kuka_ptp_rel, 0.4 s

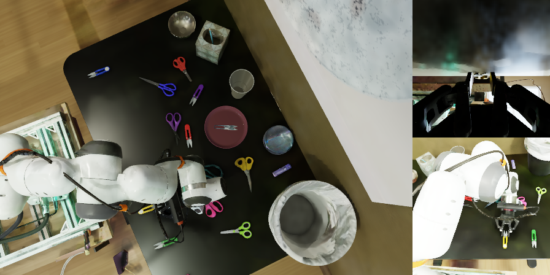R joints -23 58 -5 -95 -16 96 -14, 305 -257 14, -86 7 -50, -8 -100 0, 33. Camera 559 -240 1414, 4 12 -99, 93 -37 -1

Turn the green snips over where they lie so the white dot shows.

PTP_REL {A1 0.27, A2 -3.78, A3 -0.35, A4 -2.41, A5 0.02, A6 -1.24, A7 -0.38}
GRIP(32.5)
